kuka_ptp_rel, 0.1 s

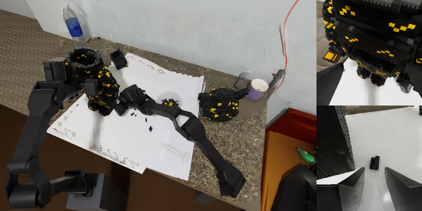R joints 46 150 112 5 -3 0, 465 189 29, 55 64 -53, 75 -66 -2, 27. L joints 1 70 73 -43 0 1, 355 316 290, 77 1 -64, 1 -100 -1, 86. Camera -133 -1 861, 56 -1 -83, -1 -100 1

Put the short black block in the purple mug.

R: PTP_REL {A1 0.01, A2 0.51, A3 0.65, A4 -0.16, A5 -0.01, A6 -0.01}
R: GRIP(26.8)
